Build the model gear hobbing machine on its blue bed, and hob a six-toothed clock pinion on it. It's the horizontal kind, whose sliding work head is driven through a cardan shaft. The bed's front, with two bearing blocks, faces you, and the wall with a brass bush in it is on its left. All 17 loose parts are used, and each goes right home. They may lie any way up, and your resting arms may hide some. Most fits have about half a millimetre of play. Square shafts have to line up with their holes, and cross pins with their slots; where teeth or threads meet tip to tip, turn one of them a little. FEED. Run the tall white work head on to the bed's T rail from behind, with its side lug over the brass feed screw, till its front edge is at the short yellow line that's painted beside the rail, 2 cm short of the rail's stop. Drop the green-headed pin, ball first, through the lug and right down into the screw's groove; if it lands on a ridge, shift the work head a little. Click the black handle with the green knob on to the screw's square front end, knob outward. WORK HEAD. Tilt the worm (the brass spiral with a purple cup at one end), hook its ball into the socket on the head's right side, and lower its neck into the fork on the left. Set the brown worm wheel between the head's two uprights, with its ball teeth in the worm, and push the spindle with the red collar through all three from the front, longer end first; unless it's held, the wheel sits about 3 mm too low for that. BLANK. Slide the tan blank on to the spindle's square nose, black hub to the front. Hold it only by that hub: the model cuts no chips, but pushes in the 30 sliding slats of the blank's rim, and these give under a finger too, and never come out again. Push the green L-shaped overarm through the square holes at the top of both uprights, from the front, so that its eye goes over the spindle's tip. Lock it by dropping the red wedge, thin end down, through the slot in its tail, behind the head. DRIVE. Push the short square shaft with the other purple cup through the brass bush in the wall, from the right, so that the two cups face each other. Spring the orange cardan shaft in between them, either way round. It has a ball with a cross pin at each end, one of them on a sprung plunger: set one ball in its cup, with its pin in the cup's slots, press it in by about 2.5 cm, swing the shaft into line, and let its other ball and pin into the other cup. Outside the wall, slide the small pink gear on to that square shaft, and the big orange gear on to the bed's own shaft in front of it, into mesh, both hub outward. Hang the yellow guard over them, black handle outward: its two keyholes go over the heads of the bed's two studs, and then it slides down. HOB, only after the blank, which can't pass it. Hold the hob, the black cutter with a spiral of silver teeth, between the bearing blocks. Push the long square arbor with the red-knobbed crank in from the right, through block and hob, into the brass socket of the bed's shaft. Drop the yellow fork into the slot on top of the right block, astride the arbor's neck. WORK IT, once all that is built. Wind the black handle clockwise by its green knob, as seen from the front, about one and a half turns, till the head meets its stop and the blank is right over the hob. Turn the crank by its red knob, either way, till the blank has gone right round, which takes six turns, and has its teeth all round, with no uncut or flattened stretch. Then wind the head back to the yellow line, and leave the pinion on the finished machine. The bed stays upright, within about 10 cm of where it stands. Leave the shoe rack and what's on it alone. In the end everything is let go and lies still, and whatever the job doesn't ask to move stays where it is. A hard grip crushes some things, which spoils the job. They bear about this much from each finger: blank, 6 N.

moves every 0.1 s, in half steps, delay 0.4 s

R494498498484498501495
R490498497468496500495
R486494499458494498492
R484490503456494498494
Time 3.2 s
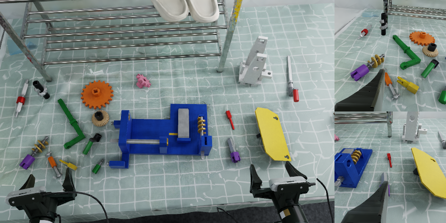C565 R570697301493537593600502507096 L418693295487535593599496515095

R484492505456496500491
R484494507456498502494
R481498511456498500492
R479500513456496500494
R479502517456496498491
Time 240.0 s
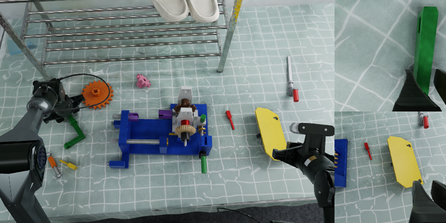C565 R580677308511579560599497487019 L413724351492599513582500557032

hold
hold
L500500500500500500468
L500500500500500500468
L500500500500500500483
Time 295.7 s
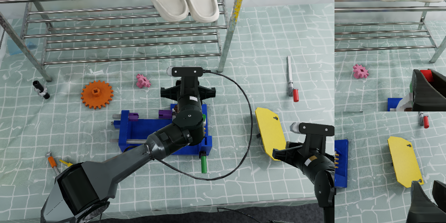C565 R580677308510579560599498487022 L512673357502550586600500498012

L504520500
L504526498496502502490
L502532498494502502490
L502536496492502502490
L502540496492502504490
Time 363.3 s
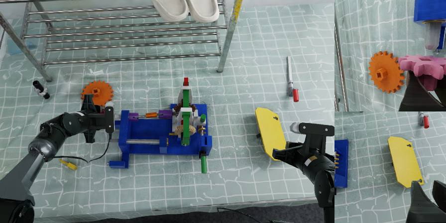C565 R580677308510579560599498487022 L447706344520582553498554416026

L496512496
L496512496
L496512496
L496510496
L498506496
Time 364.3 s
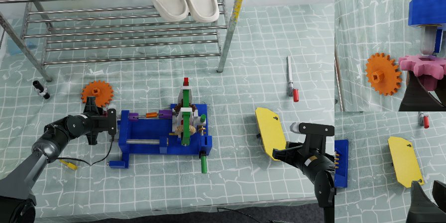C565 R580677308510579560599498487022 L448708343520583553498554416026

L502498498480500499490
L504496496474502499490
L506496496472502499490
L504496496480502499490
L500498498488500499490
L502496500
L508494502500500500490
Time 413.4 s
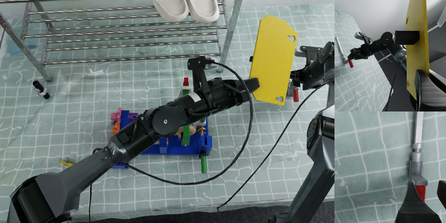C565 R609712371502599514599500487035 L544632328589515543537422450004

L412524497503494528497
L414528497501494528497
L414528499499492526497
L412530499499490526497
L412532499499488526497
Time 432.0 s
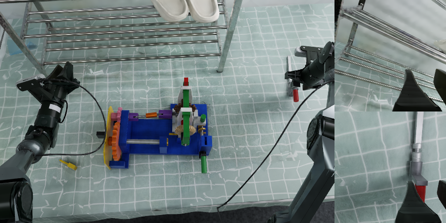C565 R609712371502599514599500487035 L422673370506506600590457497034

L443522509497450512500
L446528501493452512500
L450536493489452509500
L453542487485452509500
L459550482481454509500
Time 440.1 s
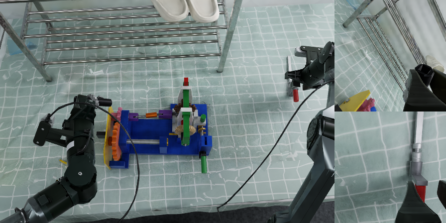C565 R609712371502599514599500487035 L444656330482528594549420533021

L558492459504522462490
L568502462502522462490
L576514468498520468490
L578524472495518472490
L579530476493516478490
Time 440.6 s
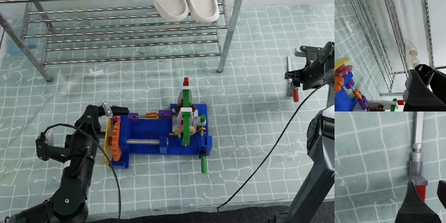C565 R609712371502599514599500487035 L455650320504524597528407522021

L559524485497512486490
L557532487495510490490
L565544485492510494490
L573552484490512491490
L573560484490510493490
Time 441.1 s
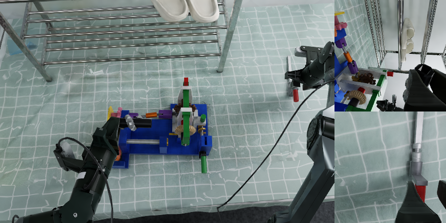C565 R609712371502599514599500487035 L469654314521525595508403524021

L569564486490508493490
L565566485490508495490
L559570487490506497490
L557574487488506499490
L553576487488504499490
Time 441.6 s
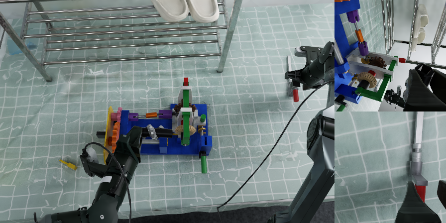C565 R609712371502599514599500487035 L481664312526531591504405531021

L549578485488502499490
L545578484488502499490
L541574486488502497490
L537576486488500497490
L531572486490500499490
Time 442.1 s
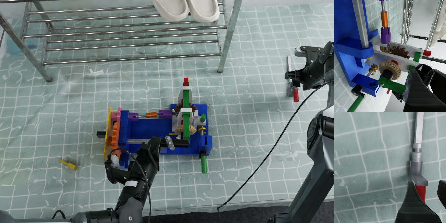C565 R609712371502599514599500487035 L491680310527539588503408540021

L527564487492500500490
L523552489494500500490
L520538499496500500490
L518528507496500498490
L515520513
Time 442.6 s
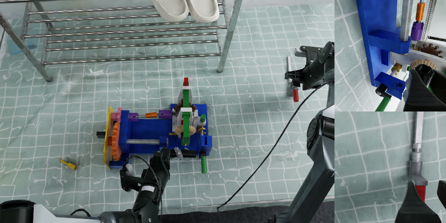C565 R609712371502599514599500487035 L497696308525548584502413549021

L511516513
L509514513500502500490
L509512511
L512510509500502500490
L509510511
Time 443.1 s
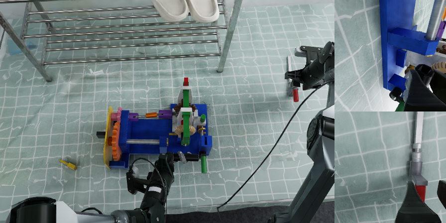C565 R609712371502599514599500487035 L499705308524552582502415553021

L510508509500500498490
L508504504
L508500502
L506496500
L506496500
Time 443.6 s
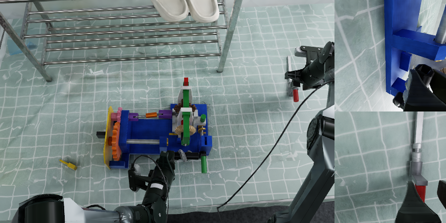C565 R609712371502599514599500487035 L500708310524553581502416555021

L506496500
L506496500
L506496502
L504498502
hold
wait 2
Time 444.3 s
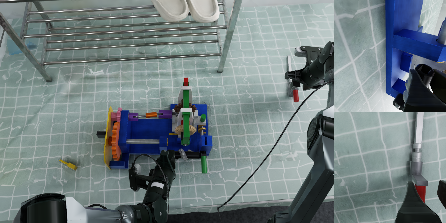C565 R609712371502599514599500487035 L500708311524553581501416555021

hold
L500498508
L499498514502502500490
L503498518
L503500518502504498490
L505502514
L508502508500504502490
L508502506
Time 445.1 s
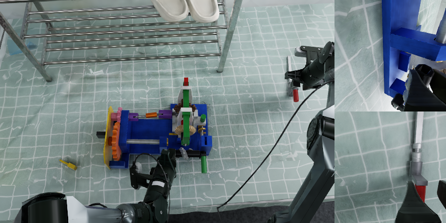C565 R609712371502599514599500487035 L501708312524552582502416554021

L506500508
L503500510
L501500510
L501496510
L501494512
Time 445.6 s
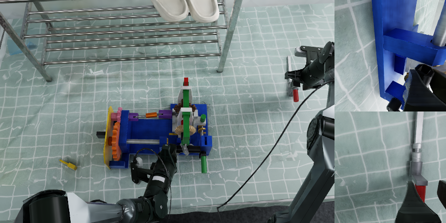C565 R609712371502599514599500487035 L501707316525551582502415552021

L503492514500502500490
L503490514
L501492510
L502498504
L502500500498502498490
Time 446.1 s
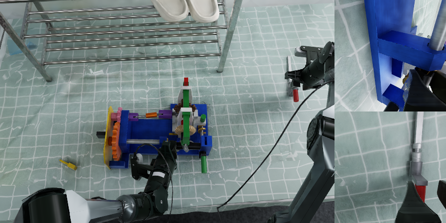C565 R609712371502599514599500487035 L501707318525552582502415553021

hold
hold
hold
hold
hold
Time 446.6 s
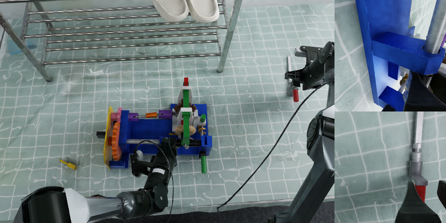C565 R609712371502599514599500487035 L501707320525551582502415553021

hold
hold
hold
L498498502
hold
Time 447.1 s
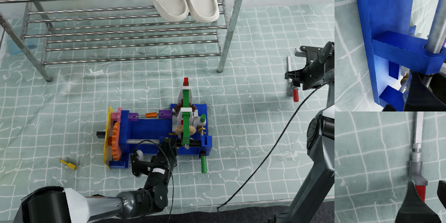C565 R609712371502599514599500487035 L502707320526552582502415553021

hold
hold
hold
L498498500
hold
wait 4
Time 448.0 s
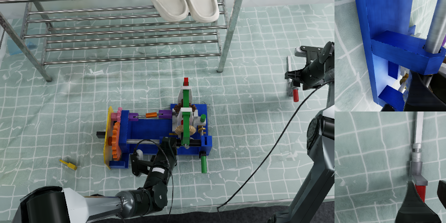C565 R609712371502599514599500487035 L502706320526552581502415553021

R502522502500502498500
R502542506498502496500
R502540508
R501544510
R502548508
R502546506
R500544506
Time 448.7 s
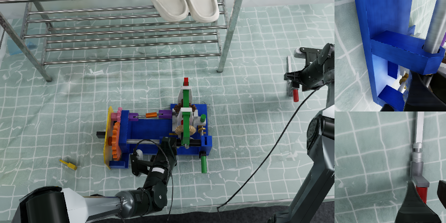C565 R609714371502599514599500486035 L502706320526552581502415553021

R500538506
R498534508
R498532506
R498532506
R498528504
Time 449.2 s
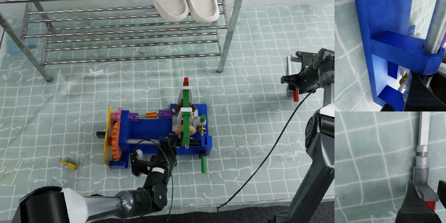C565 R610720372503599514599500485035 L502706320526552581502415553021

R498518502
R498510500500500500500
R498508502
R500508502
R500506502
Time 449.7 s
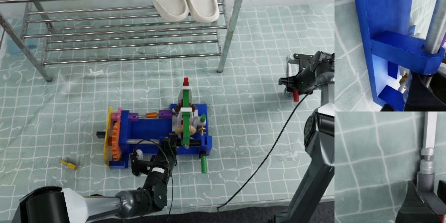C565 R609724372503599514599499485035 L502706320526552581502415553021

R500506502
R500506504
R500504504
R500504502
R498504502
R498504500
R498504500
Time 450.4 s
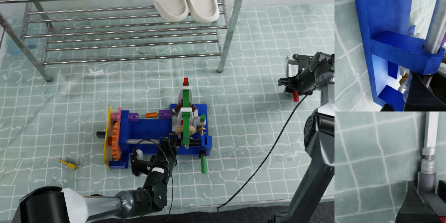C565 R609724372503599514599499485035 L502706320526552581502415553021

R498504500
hold
hold
hold
hold
R502500500500500500465
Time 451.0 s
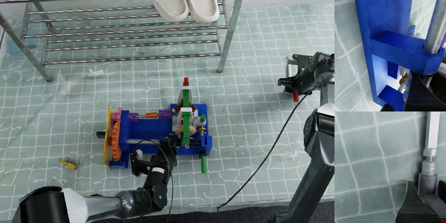C565 R609725373503599514599499485035 L502706320526552581502415553021

R500500500500498500465
R500500500500498500480
R500500500500500500481
R500500500500500502481
hold
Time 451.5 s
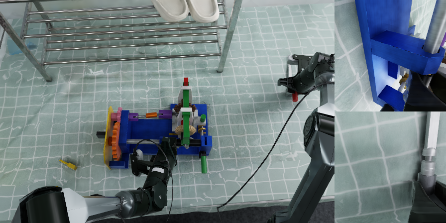C565 R609725373503599514599499485020 L502706320526552581502415553021

R498464492500492500490
R495430486500486500490
R486426471498472500490
R480430465500462498490
R476444463502456498490
R472458460502454498490
R470464460502454498490
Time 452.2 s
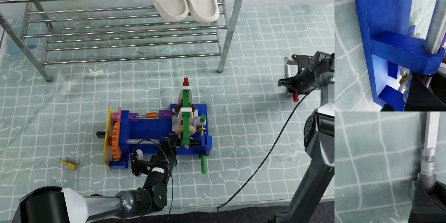C565 R608722371502599513600499490020 L502706320526552581502415553021

R470466460504454498490
R468466460504454498490
R468468460506452498490
R470468460506452498490
R470470460506452498490
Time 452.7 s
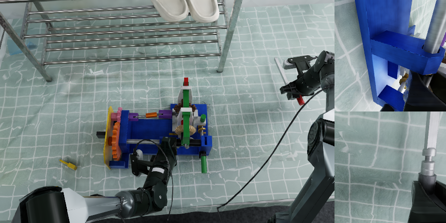C565 R604715363499599511598499520020 L502706320526552581502415553021

R470472458506454500490
R468476456508454500490
R468478456508454500490
R470480456508454498490
R470480454508454498490
